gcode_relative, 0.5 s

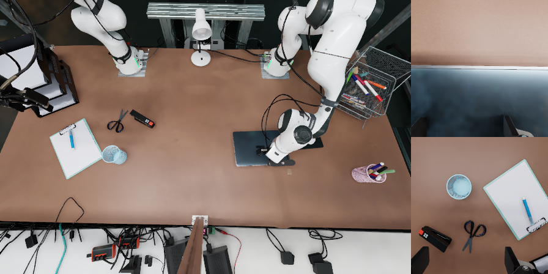R 582 -533 456, -1 -2 -100, 2 -100 2, 89. L 622 381 31, -1 -2 -100, 8 -100 1, 88. Camera 832 30 931, -32 0 -95, -1 100 0

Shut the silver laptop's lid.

T2 G91 G1 X0.0 Y0.3 Z-15.3 A0.0 B0.2 C-0.1 S88.4
